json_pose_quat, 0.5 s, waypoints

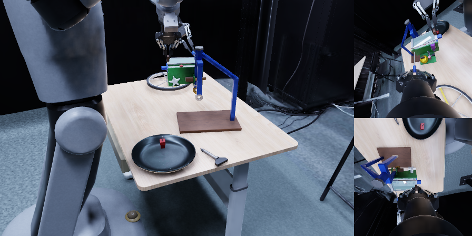R 366 150 256, 15 47 -87, -95 30 0, 10. L 519 258 228, 27 -62 -74, -82 25 -52, 12. Camera -24 -905 628, 33 81 -49, 93 -38 -1
{"right": {"position": [0.366, 0.150, 0.256], "rotation": [0.205, -0.573, 0.779, 0.152], "gripper": 0.010}, "left": {"position": [0.519, 0.258, 0.228], "rotation": [0.052, 0.495, -0.790, 0.359], "gripper": 0.012}}

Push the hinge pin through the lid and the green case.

{"right": {"position": [0.366, 0.150, 0.251], "rotation": [0.200, -0.572, 0.780, 0.153], "gripper": 0.000}, "left": {"position": [0.518, 0.259, 0.228], "gripper": 0.000}}
